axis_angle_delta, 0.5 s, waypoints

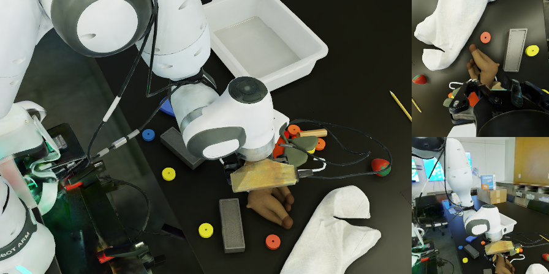R 527 -52 78, 12 -6 -99, -91 39 -13, 69. Camera 160 -499 1048, 27 52 -81, 89 -46 0

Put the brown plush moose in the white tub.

position: 1.0 0.0 -5.2; rotation: 0.15 -0.22 0.96 1.9
